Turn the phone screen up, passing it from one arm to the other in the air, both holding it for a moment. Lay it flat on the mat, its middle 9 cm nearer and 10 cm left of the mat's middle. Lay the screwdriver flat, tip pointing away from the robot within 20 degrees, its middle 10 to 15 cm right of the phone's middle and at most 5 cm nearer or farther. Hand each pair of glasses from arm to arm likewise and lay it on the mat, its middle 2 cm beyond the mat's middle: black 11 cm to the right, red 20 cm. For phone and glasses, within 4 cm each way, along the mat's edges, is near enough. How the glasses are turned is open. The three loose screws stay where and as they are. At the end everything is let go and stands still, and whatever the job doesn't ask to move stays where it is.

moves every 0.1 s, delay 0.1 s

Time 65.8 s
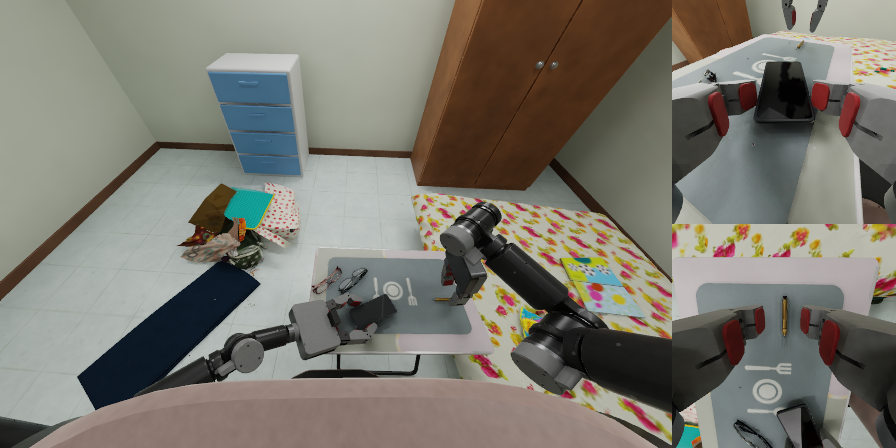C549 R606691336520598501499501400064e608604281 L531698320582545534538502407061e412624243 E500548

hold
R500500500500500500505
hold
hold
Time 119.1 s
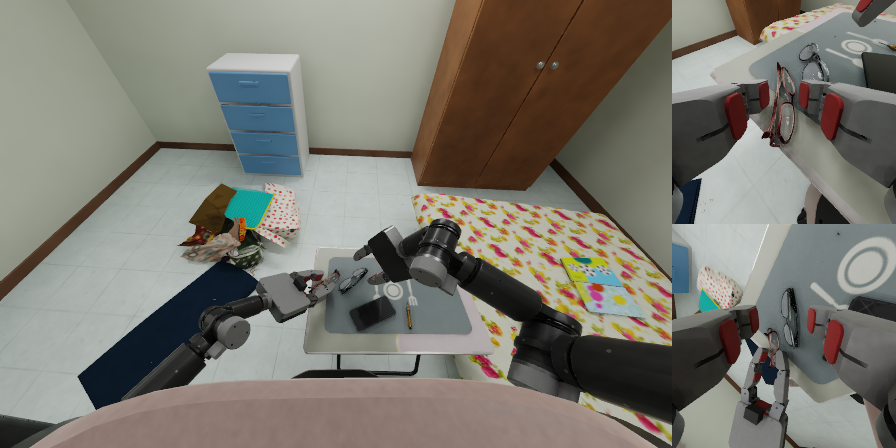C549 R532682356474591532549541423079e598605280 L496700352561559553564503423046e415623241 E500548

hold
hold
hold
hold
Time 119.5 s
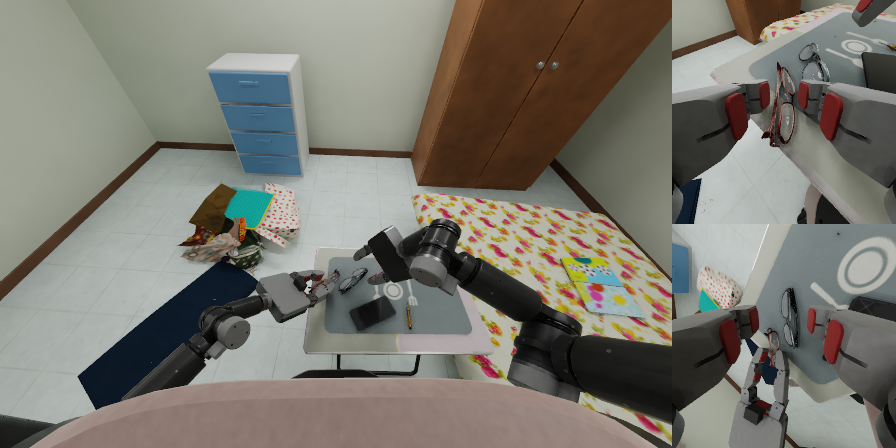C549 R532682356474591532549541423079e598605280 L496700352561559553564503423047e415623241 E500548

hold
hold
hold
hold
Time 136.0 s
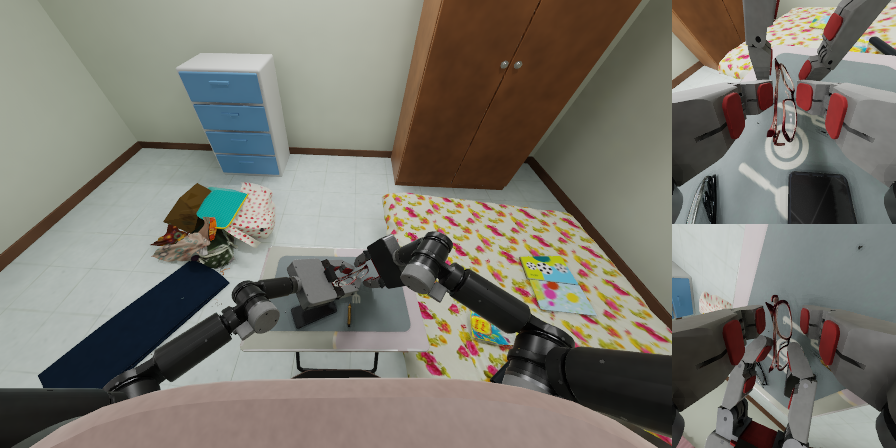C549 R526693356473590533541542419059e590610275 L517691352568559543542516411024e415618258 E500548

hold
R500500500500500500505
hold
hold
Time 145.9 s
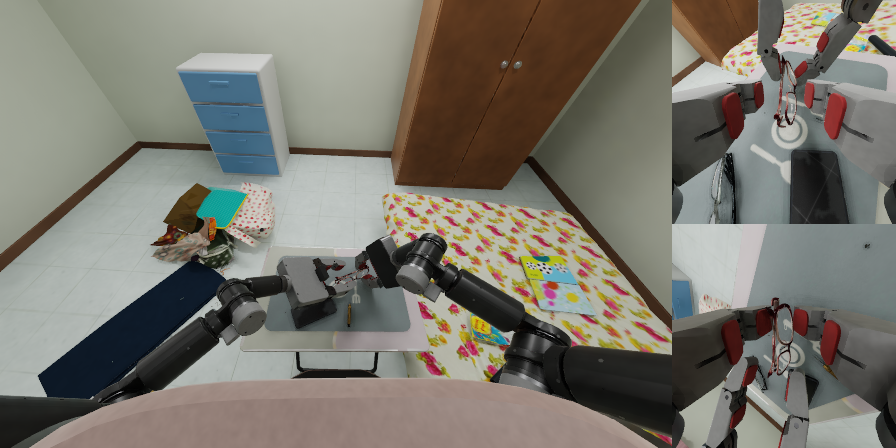C549 R526696358474591533539541418023e589609275 L505685349564564543545514412068e411621253 E500548

R508500495497509501500 L444489497493489513500
R511499493496513501500 L439493500493485516500
R513499489495517501500 L440500501496484518500
R516499488494521501500 L441506502499484519500
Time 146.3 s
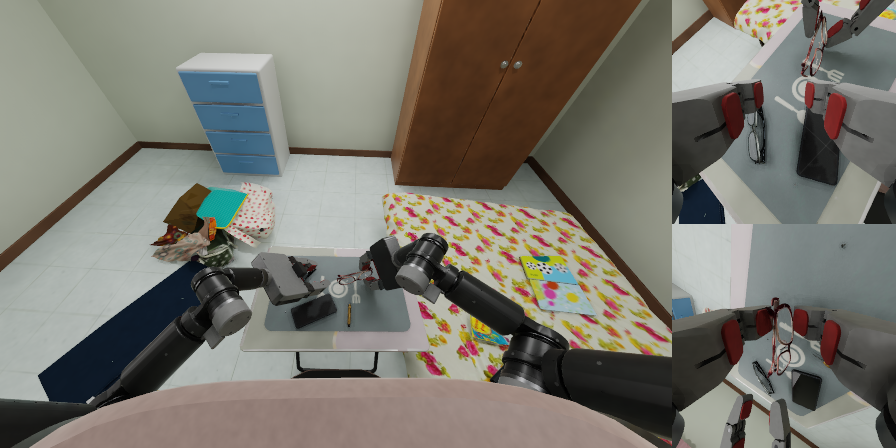C549 R529695355478592532526537411023e587610274 L482683348541579545557517419068e411621252 E500548

R517499486493523501500 L452512500501488517495
R518499486492524502500 L462514500503491514500
R518500486492525502500 L475511500502494510500
R518501487492525502500e496498502 L485509499501497507500
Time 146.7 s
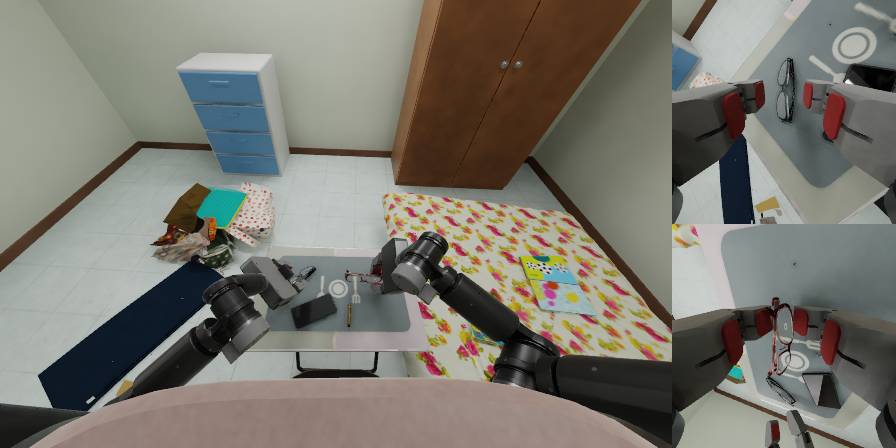C549 R538695349488595528486526404023e583611271 L461688348512585552564533431063e416621250 E500548

R517503486493524502500e500497504 L494504500501499503500
R521504487493524501500 L498501499
R520505487492524501500
R518505487492524501500
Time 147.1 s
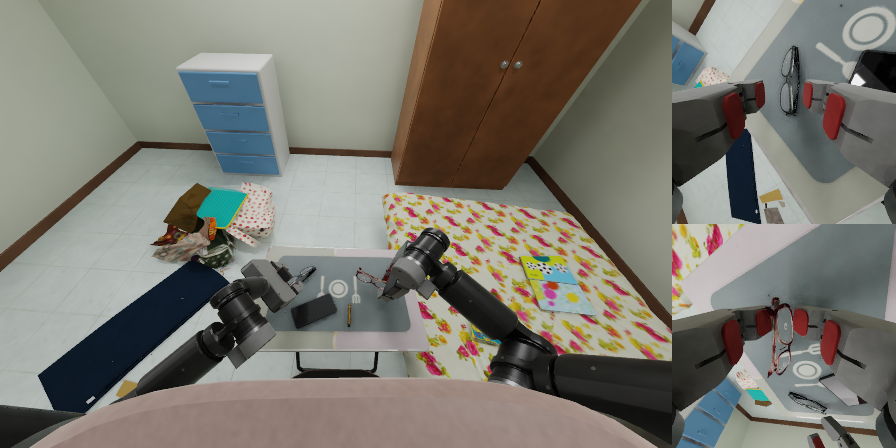C549 R547697343495598519451514414023e581610272 L460689349509585553564535432061e416622249 E500548

R516507489494521501500
R514509490495518501500e508499505
R512509492495514501500e511499507
R511508495497510500500
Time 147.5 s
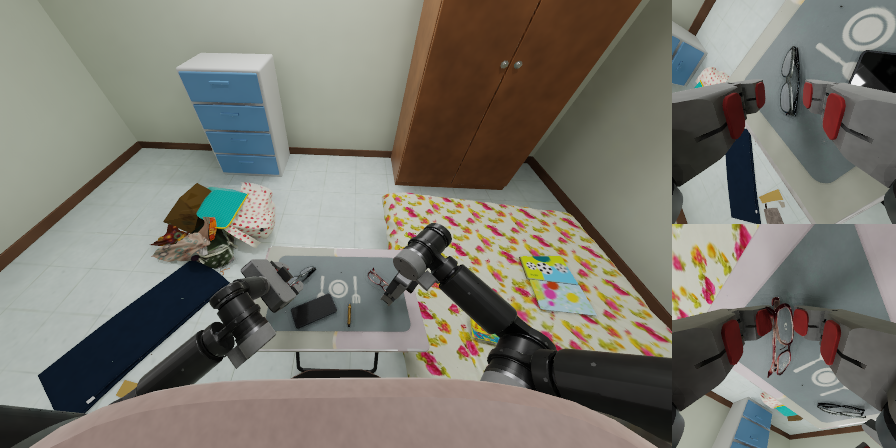C549 R553700338498599511429507430023e581609273 L460689349509585553564535432060e416622249 E500548

R506506497498506500500
R502504499
R501502499e507501502
Re507501502
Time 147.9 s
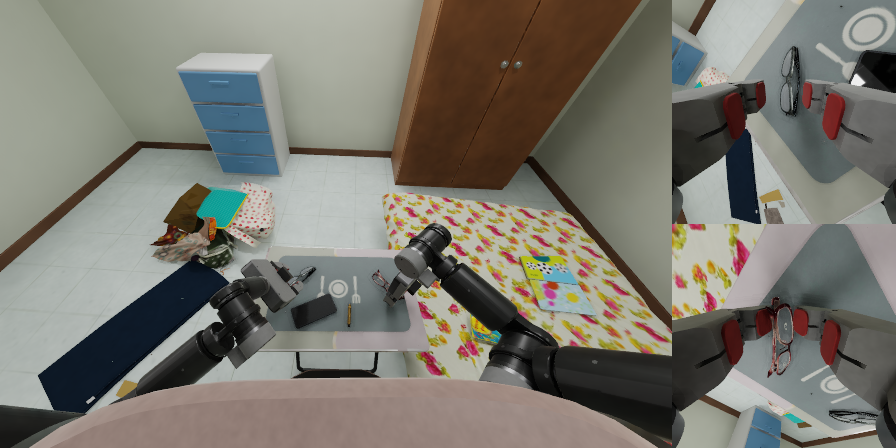C549 R555702337499600509425505434023e582608274 L460689349509585553564535432061e416622249 E500548

hold
hold
hold
hold
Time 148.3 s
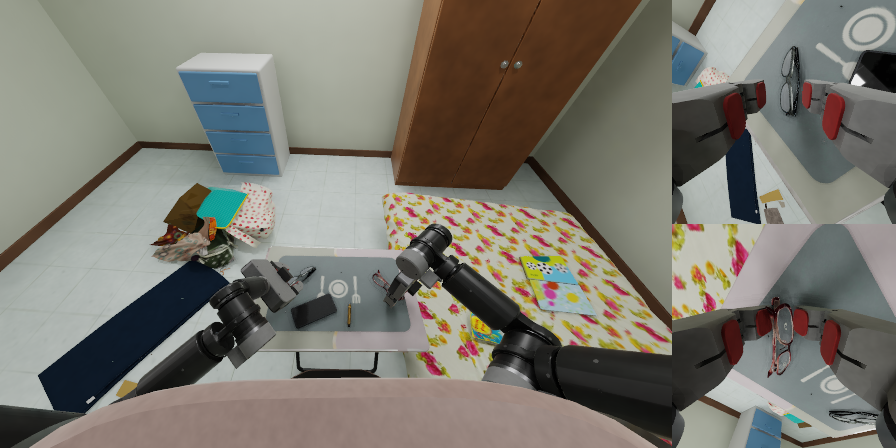C549 R555703337499600509425505434023e583609274 L460689349509585553564535432063e416622249 E500548

hold
hold
hold
hold
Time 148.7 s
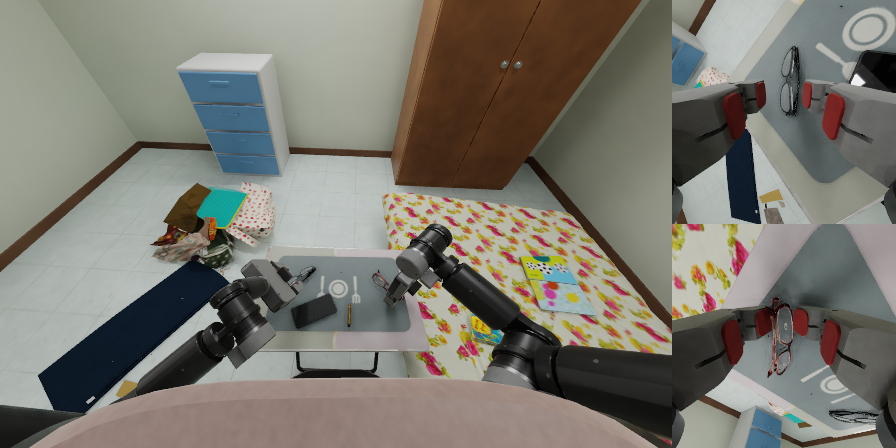C549 R555702337499600509425505434023e583609274 L460689349509585553564535432063e416622249 E500548

hold
hold
hold
hold
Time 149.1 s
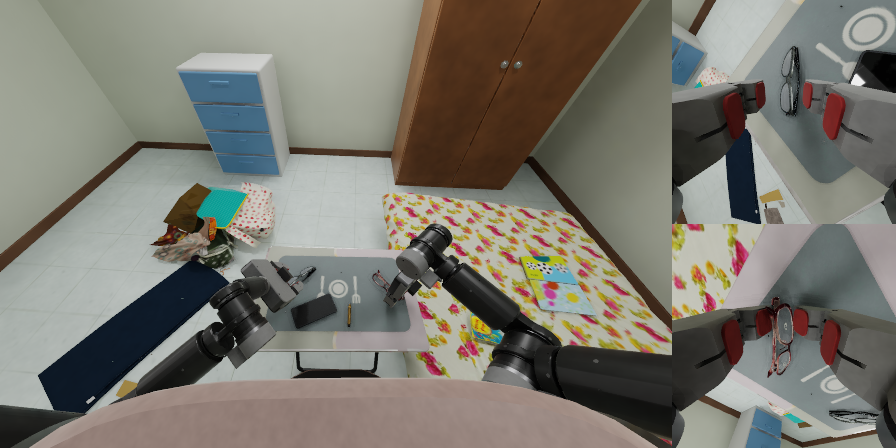C549 R555702337499600509425505434023e583609274 L460689349509585553564535432063e416622249 E500548

hold
hold
hold
hold
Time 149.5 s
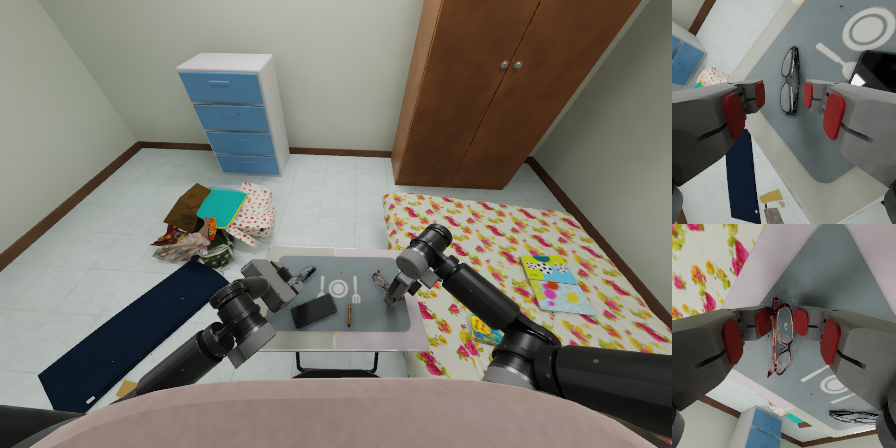C549 R555702337499600509425505434023e583609274 L460689349509585553564535432063e416622249 E500548

hold
hold
hold
hold
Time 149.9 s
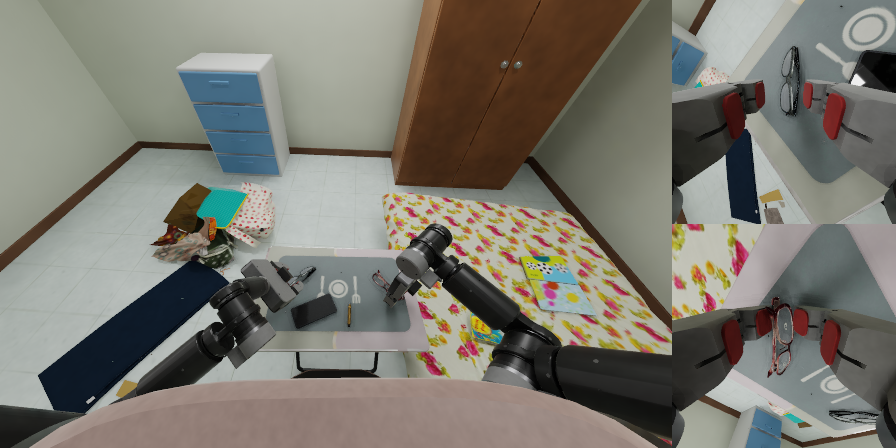C549 R555702337499600509425505434023e583609274 L460689349509585553564535432062e416622249 E500548

hold
hold
hold
hold
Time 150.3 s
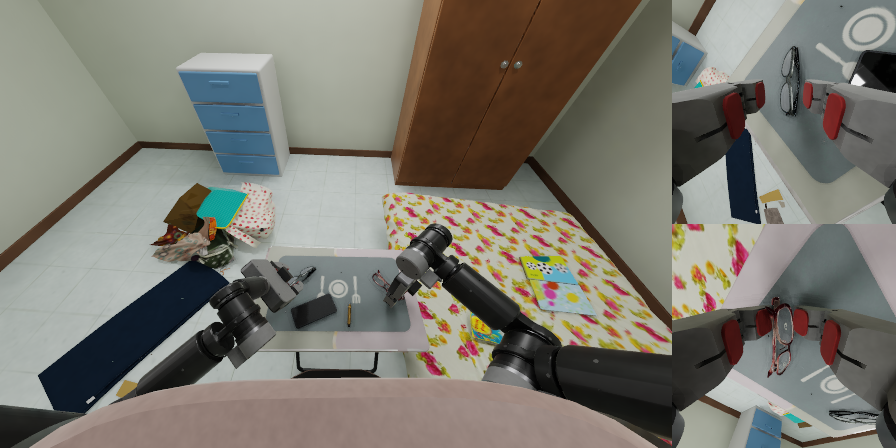C549 R555702337499600509425505434023e583609274 L460689349509585553564535432061e416622249 E500548

hold
hold
hold
hold
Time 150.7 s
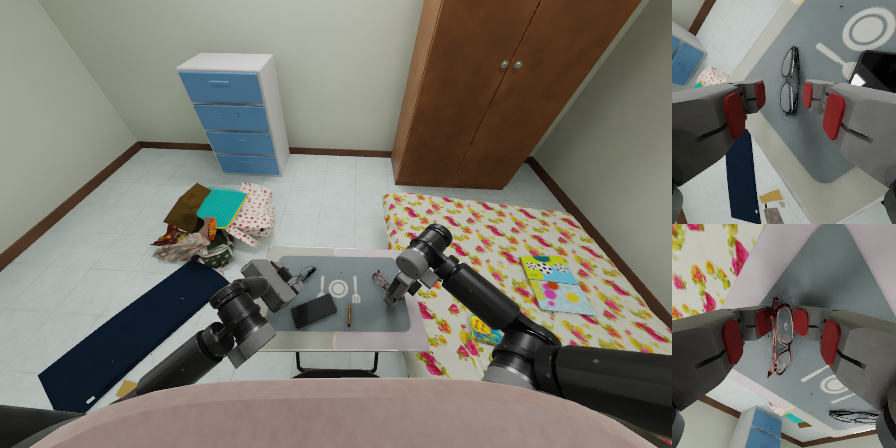C549 R555702337499600509425505434023e583609274 L460689349509585553564535432061e416622249 E500548

hold
hold
hold
hold
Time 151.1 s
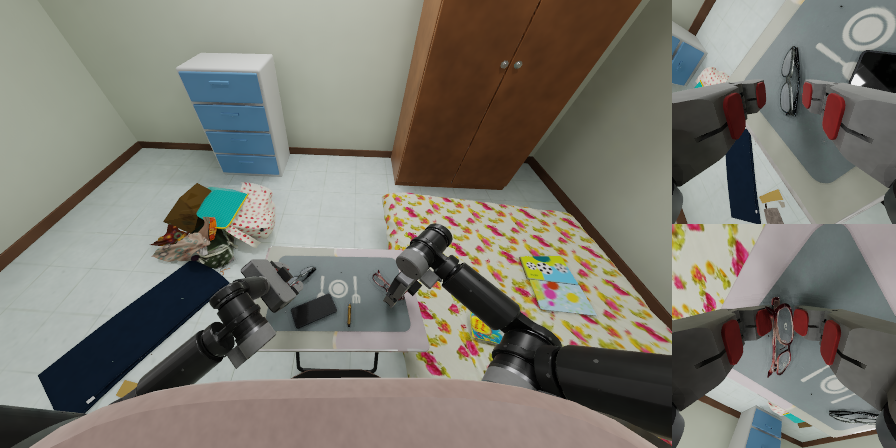C549 R555702337499600509425505434023e583609274 L460689349509585553564535432062e416622249 E500548

hold
hold
hold
hold
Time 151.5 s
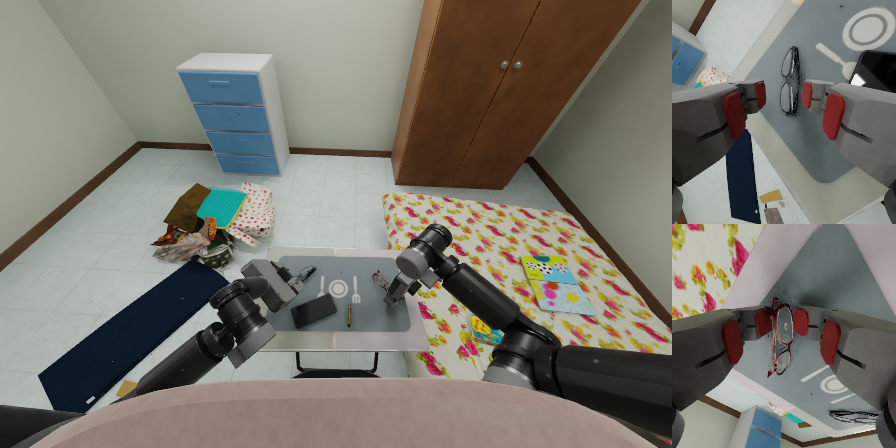C549 R555702337499600509425505434023e583609274 L460689349509585553564535432062e416622249 E500548

hold
hold
hold
hold
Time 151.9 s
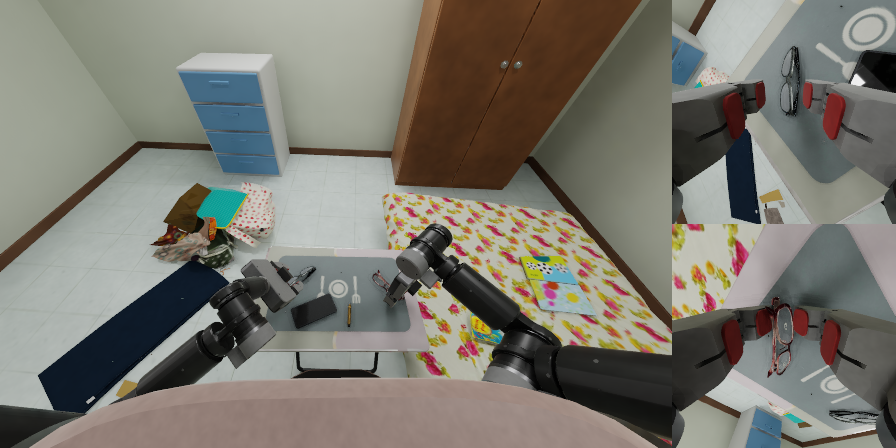C549 R555702337499600509425505434023e583609274 L460689349509585553564535432063e416622249 E500548

hold
hold
hold
hold
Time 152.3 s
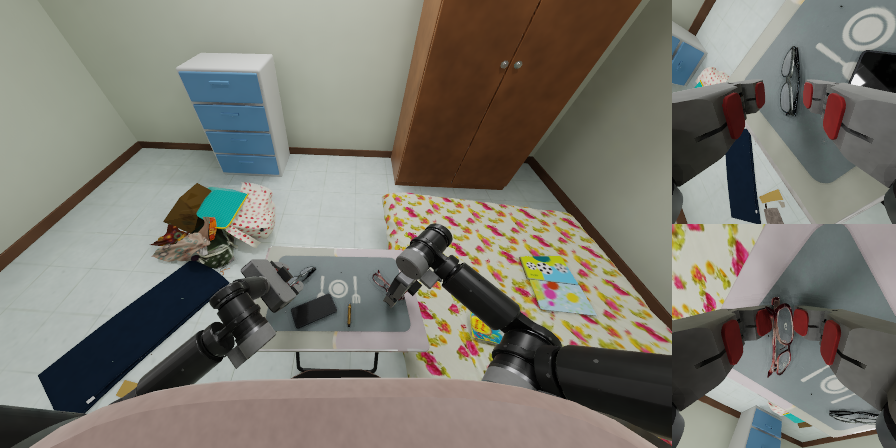C549 R555702337499600509425505434023e583609274 L460689349509585553564535432063e416622249 E500548

hold
hold
hold
hold
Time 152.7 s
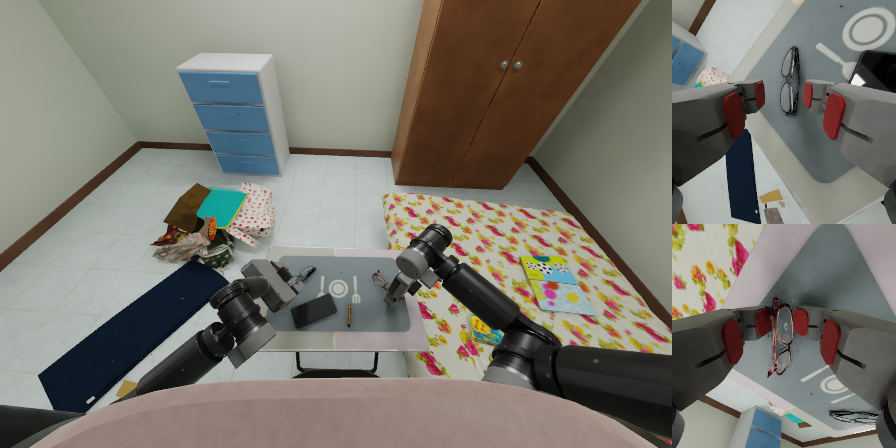C549 R555702337499600509425505434023e583609274 L460689349509585553564535432063e416622249 E500548

hold
hold
hold
hold
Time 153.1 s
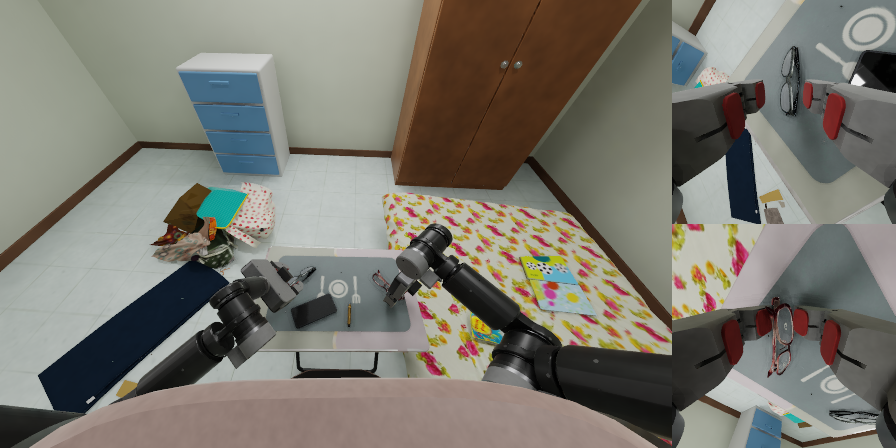C549 R555702337499600509425505434023e583609274 L460689349509585553564535432062e416622249 E500548

hold
hold
hold
hold
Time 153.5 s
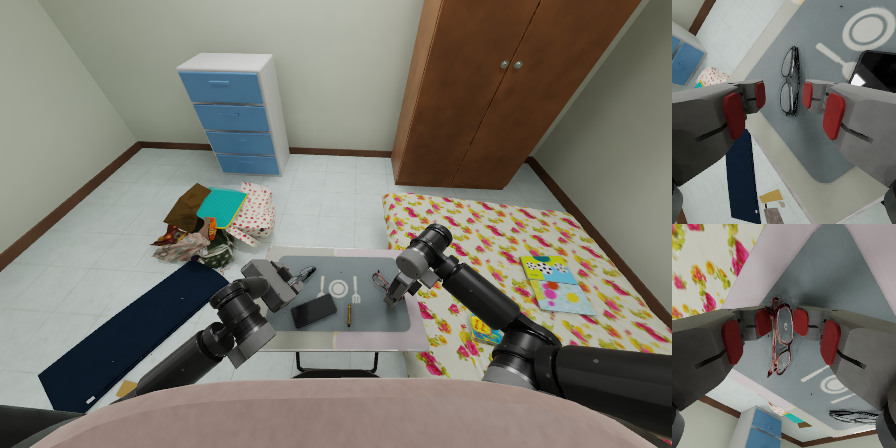C549 R555702337499600509425505434023e583609274 L460689349509585553564535432061e416622249 E500548

hold
hold
hold
hold
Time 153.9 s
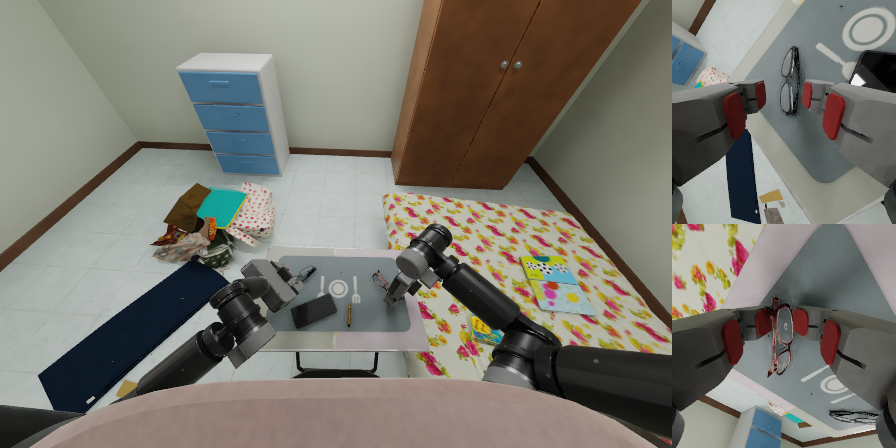C549 R555702337499600509425505434023e583609274 L460689349509585553564535432061e416622249 E500548

hold
hold
hold
hold
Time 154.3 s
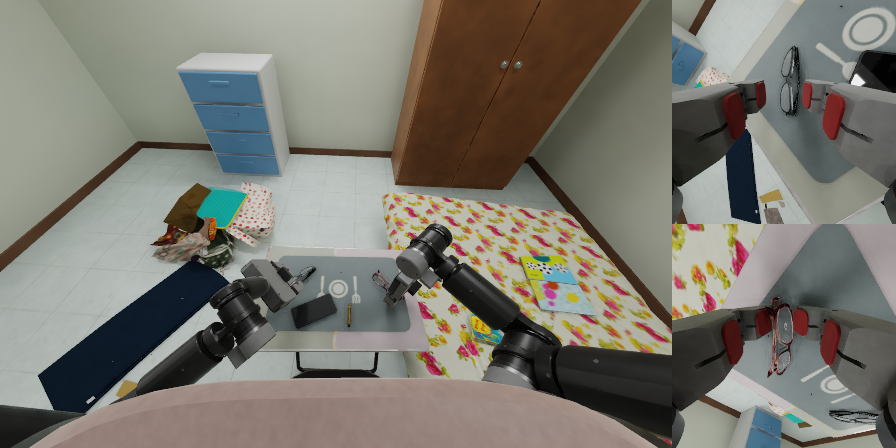C549 R555702337499600509425505434023e583609274 L460689349509585553564535432063e416622249 E500548

hold
hold
hold
hold
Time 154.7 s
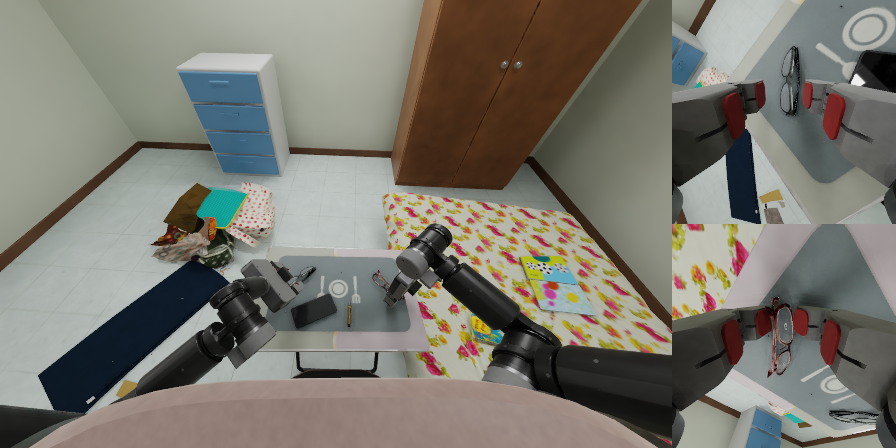C549 R555702337499600509425505434023e583609274 L460689349509585553564535432063e416622249 E500548

hold
hold
hold
hold
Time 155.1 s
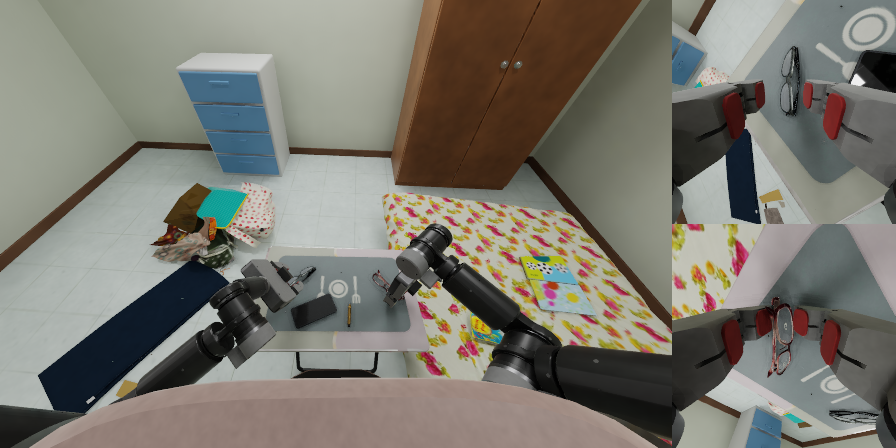C549 R555702337499600509425505434023e583609274 L460689349509585553564535432063e416622249 E500548

hold
hold
hold
hold
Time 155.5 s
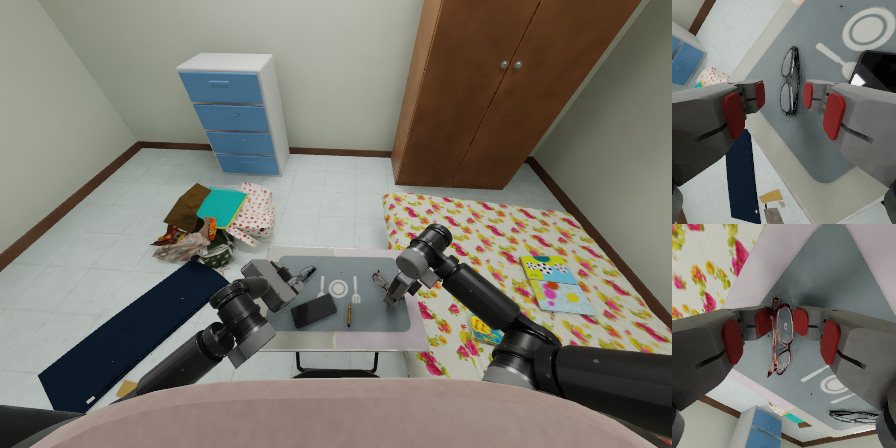C549 R555702337499600509425505434023e583609274 L460689349509585553564535432062e416622249 E500548

hold
hold
hold
hold
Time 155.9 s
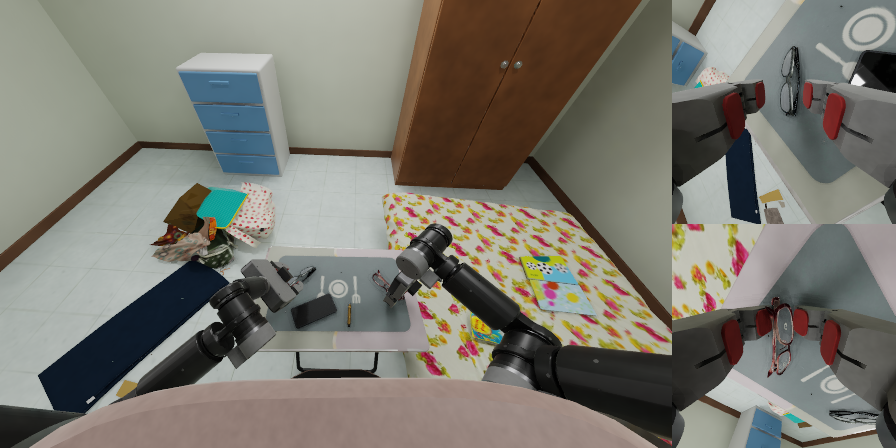C549 R555702337499600509425505434023e583609274 L460689349509585553564535432061e416622249 E500548

hold
hold
hold
hold
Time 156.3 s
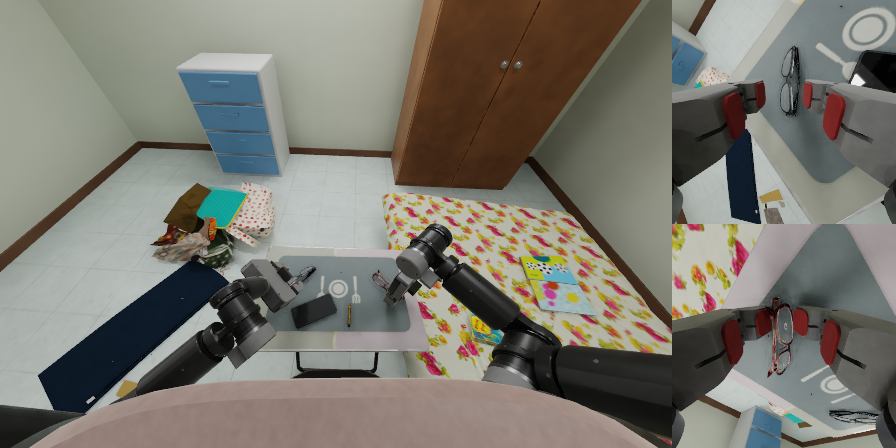C549 R555702337499600509425505434023e583609274 L460689349509585553564535432061e416622249 E500548

hold
hold
hold
hold
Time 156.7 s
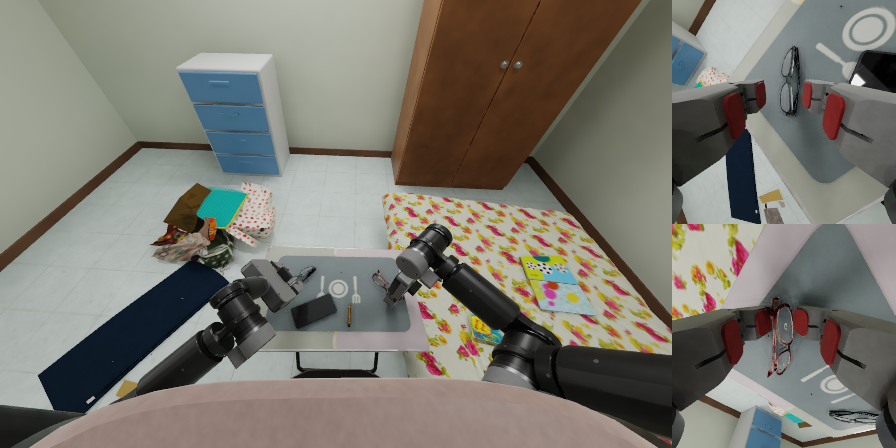C549 R555702337499600509425505434023e583609274 L460689349509585553564535432062e416622249 E500548

hold
hold
hold
hold
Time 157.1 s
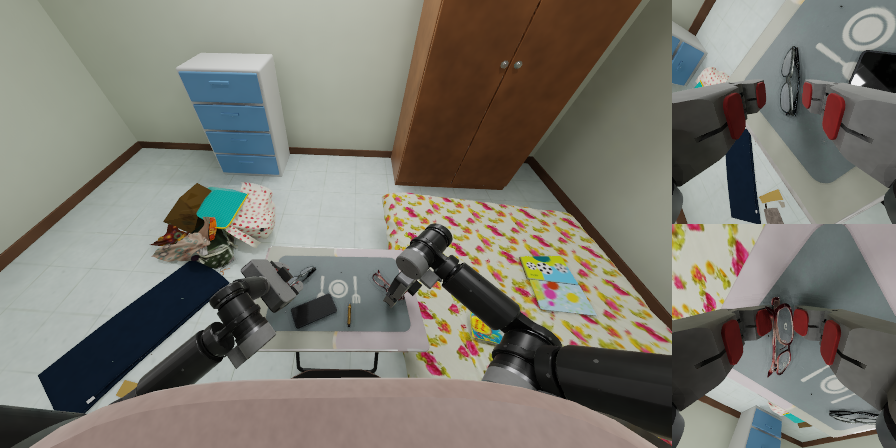C549 R555702337499600509425505434023e583609274 L460689349509585553564535432062e416622249 E500548

hold
hold
hold
hold
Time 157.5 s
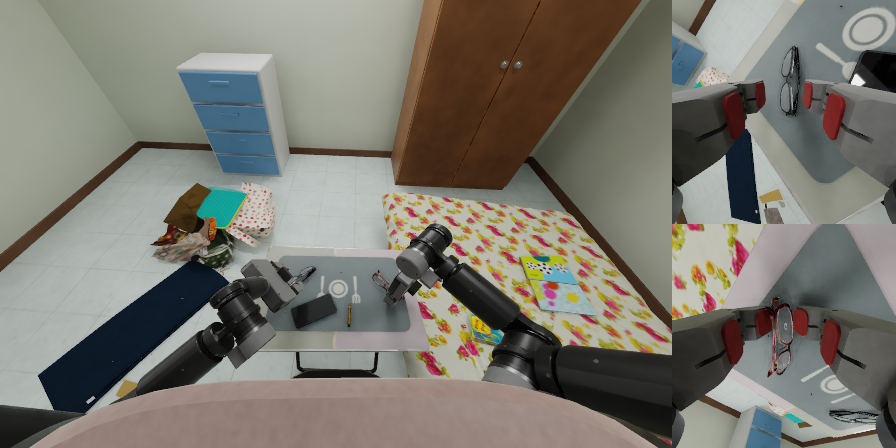C549 R555702337499600509425505434023e583609274 L460689349509585553564535432063e416622249 E500548

hold
hold
hold
hold
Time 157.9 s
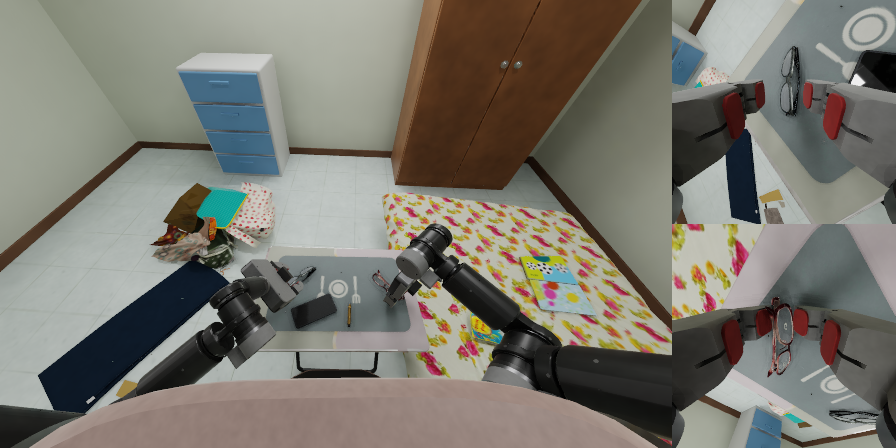C549 R555702337499600509425505434023e583609274 L460689349509585553564535432063e416622249 E500548

hold
hold
hold
hold
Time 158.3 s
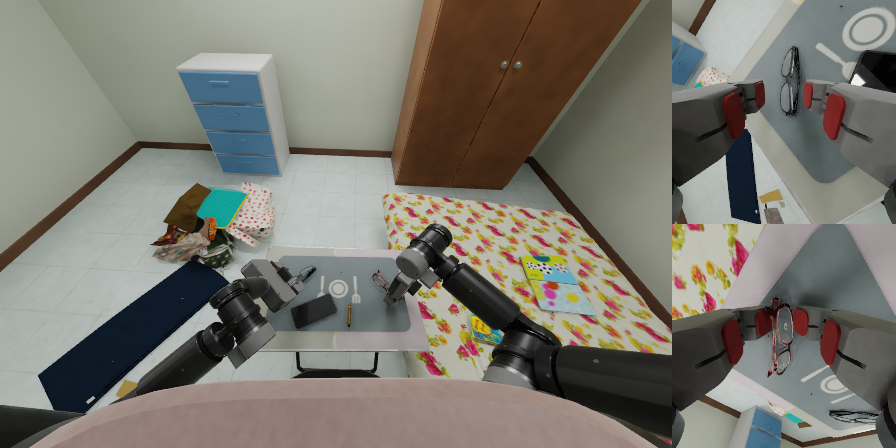C549 R555702337499600509425505434023e583609274 L460689349509585553564535432063e416622249 E500548

hold
hold
hold
hold
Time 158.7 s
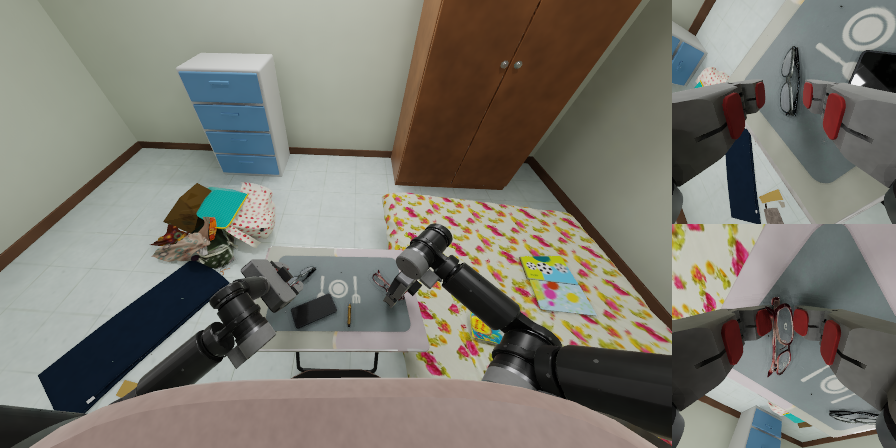C549 R555702337499600509425505434023e583609274 L460689349509585553564535432061e416622249 E500548

hold
hold
hold
hold
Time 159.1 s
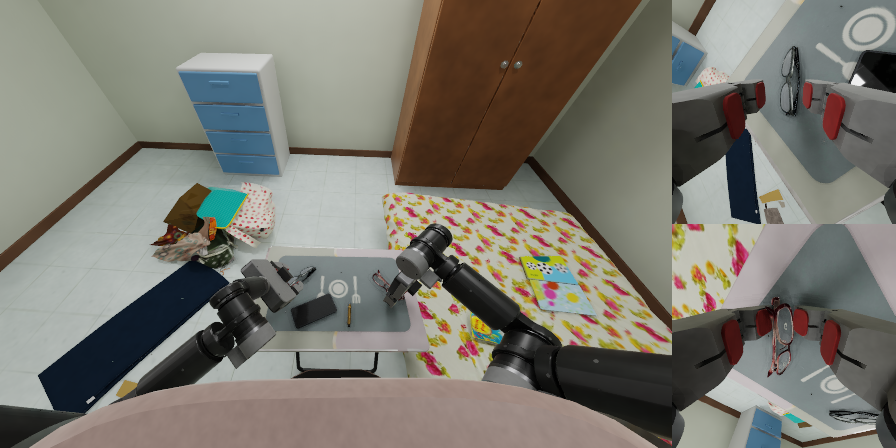C549 R555702337499600509425505434023e583609274 L460689349509585553564535432061e416622249 E500548

hold
hold
hold
hold
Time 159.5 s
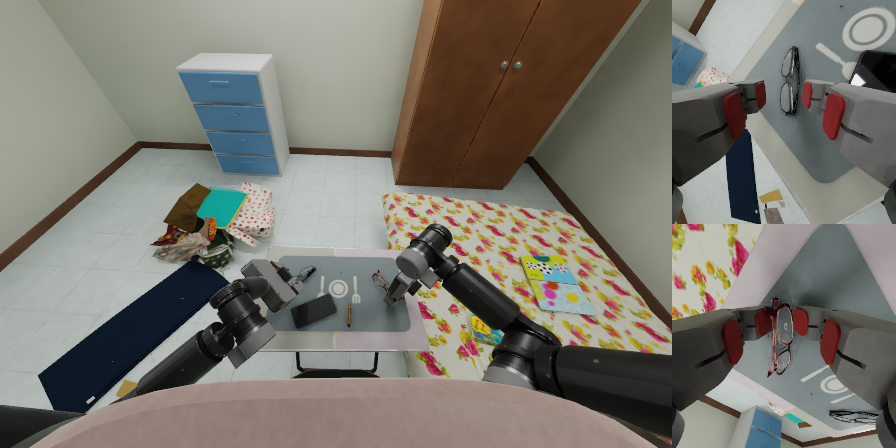C549 R555702337499600509425505434023e583609274 L460689349509585553564535432062e416622249 E500548

hold
hold
hold
hold
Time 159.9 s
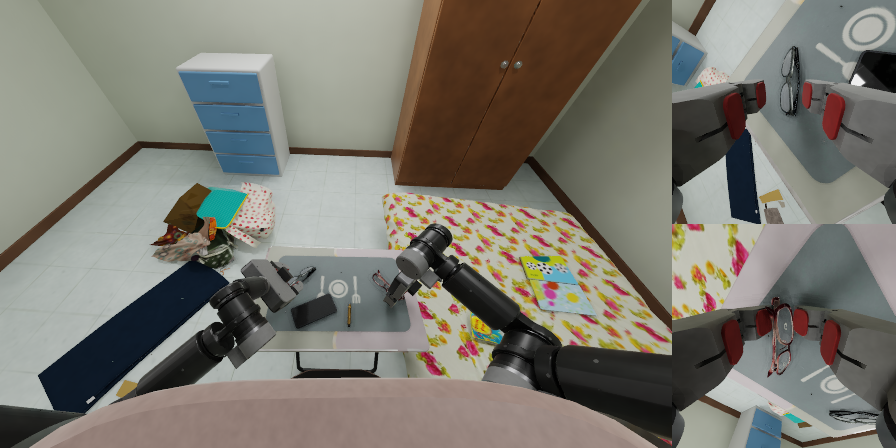C549 R555702337499600509425505434023e583609274 L460689349509585553564535432062e416622249 E500548

hold
hold
hold
hold
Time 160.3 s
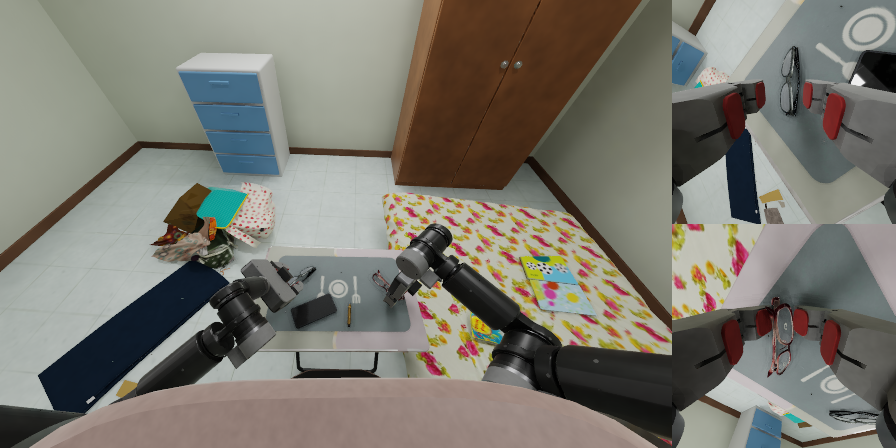C549 R555702337499600509425505434023e583609274 L460689349509585553564535432063e416622249 E500548

hold
hold
hold
hold
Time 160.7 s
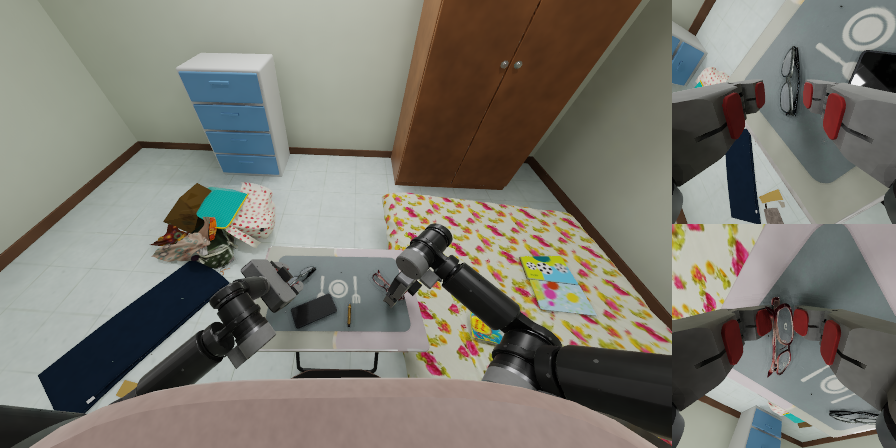C549 R555702337499600509425505434023e583609274 L460689349509585553564535432063e416622249 E500548

hold
hold
hold
hold
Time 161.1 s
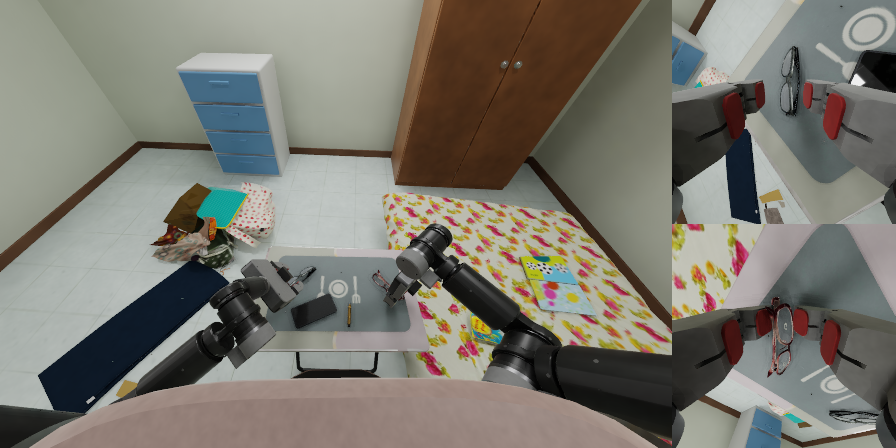C549 R555702337499600509425505434023e583609274 L460689349509585553564535432063e416622249 E500548

hold
hold
hold
hold
